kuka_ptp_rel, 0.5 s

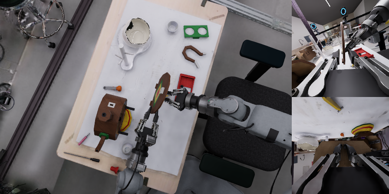R joints 44 -23 -105 116 -112 7 9, 427 -379 123, 80 33 -49, -34 94 8, 20. L joints 34 -77 37 -92 -14 1 8, 411 -310 156, 35 -94 -7, -91 -32 -27, 26. Camera 399 -233 1037, 8 -11 -99, -78 -62 1

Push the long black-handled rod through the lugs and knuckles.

R: GRIP(0.0)
L: PTP_REL {A1 1.28, A2 4.71, A3 -0.48, A4 -4.57, A5 -0.60, A6 -0.13, A7 0.23}
L: GRIP(26.0)
